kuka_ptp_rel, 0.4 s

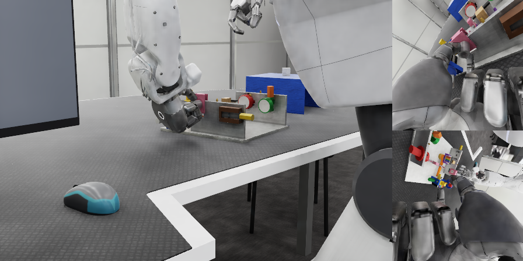R joints 126 -49 -44 77 -50 42 14, 460 -213 266, -51 41 -75, -85 -16 50, 26, tips -51 -79 195, -48 -112 195, -28 -79 94, -8 -80 88, 11 -86 81. L joints 110 -30 -73 95 52 13 3, 397 81 80, 9 -100 -3, -3 2 -100, 19, tips -47 85 188, -47 115 190, -26 85 90, -5 87 85, 13 92 75. Camera -397 926 251, 67 -72 -20, -73 -68 0

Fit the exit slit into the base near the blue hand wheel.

R: GRIP(28.2)
L: PTP_REL {A1 -1.23, A2 0.37, A3 0.20, A4 -1.06, A5 -0.05, A6 0.29, A7 0.32}
L: GRIP(1.7)
